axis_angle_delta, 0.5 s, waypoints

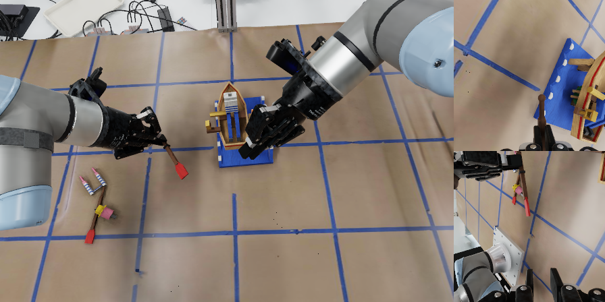R 420 -38 267, -38 66 -64, 20 -62 -76, 22. L 496 155 179, 25 -44 -86, 46 -73 51, 8. Camera 226 -16 698, 41 4 -91, -2 -100 -5

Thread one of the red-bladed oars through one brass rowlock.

right position: 0.0 0.0 0.1; rotation: 0.62 -0.68 0.39 0.4; gripper: 2.1
left position: -4.5 -13.3 6.3; rotation: -0.47 -0.35 -0.81 17.5; gripper: 0.0
